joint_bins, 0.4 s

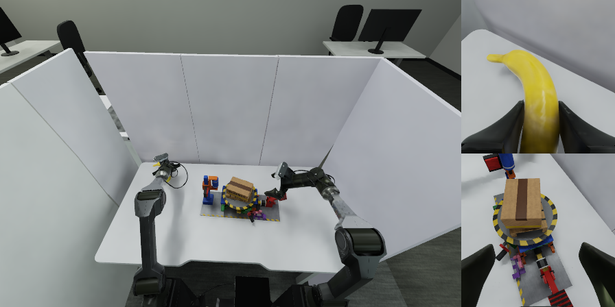R joints 5 100 -76 50 58 -87, 391 -137 227, 28 68 -68, 93 -37 1, 99. L joints 9 137 -105 34 26 -48, 588 445 50, 56 34 -76, 51 -86 -1, 37. Camera -95 19 944, 68 4 -73, 5 -100 0

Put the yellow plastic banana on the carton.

128 128 128 128 128 128 255 109 100 120 82 157 194 32
